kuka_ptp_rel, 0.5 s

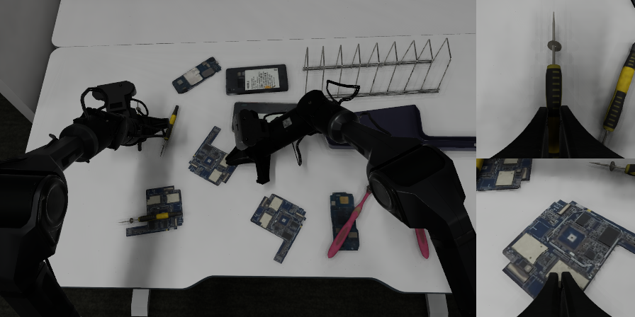R joints 29 148 -107 63 55 -108, 380 98 14, -16 77 -62, 98 16 -5, 3. L joints -2 112 -61 16 15 -27, 437 304 49, 47 7 -88, 17 -98 1, 8. Camera -4 4 858, 41 9 -91, 4 -100 -8

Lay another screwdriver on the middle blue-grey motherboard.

R: PTP_REL {A1 0.22, A2 -0.04, A3 0.38, A4 0.27, A5 -0.49, A6 -0.34}
R: GRIP(2.1)
L: PTP_REL {A1 -6.58, A2 -1.52, A3 2.10, A4 -40.06, A5 2.82, A6 53.16}
L: GRIP(2.0)
